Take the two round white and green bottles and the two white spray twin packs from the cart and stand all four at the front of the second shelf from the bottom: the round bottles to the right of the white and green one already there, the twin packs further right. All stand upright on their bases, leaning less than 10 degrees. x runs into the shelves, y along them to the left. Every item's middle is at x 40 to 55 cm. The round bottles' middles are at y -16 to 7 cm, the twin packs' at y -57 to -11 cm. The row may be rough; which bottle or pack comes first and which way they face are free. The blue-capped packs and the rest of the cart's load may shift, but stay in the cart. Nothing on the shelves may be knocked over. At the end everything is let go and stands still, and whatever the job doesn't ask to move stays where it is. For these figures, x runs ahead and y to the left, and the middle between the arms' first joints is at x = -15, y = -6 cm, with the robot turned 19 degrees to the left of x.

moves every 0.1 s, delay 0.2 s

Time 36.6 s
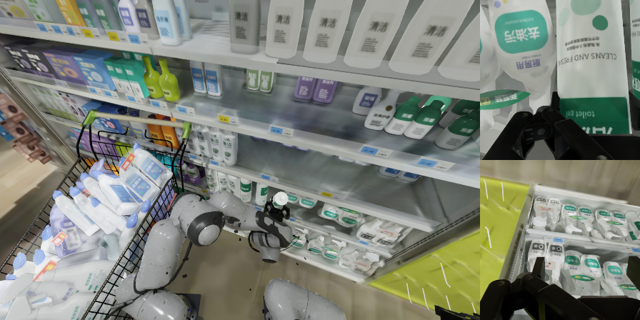C547 R645673266507592540402500518089e538659202 L553749404523509597404486524069e463650326

L501506517476497499490
L499504516476498500490
L499506511480499500490
L499508506484501500490
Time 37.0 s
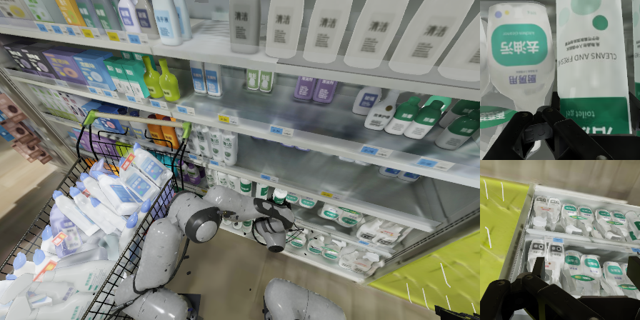C547 R645673266507592540402500518089e538659202 L554752411517529594402494519069e460650328

L501510499489502500490
L502514493492503501490
L503513490495503501490
L503511490496503501490
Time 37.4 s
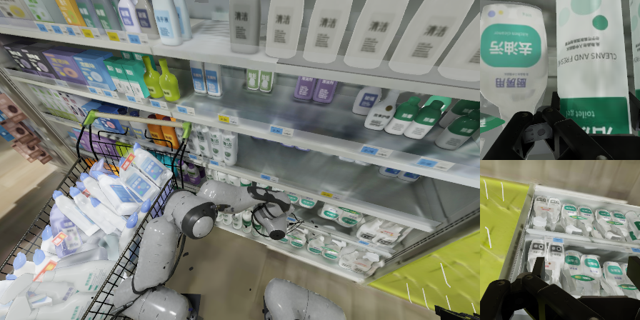C547 R645673266507592540402500518089e538659202 L553752416515542590402498518069e457650330

L503509491497503501490
L503506491497503501490
L503505492497503501490
L503505491497503501490
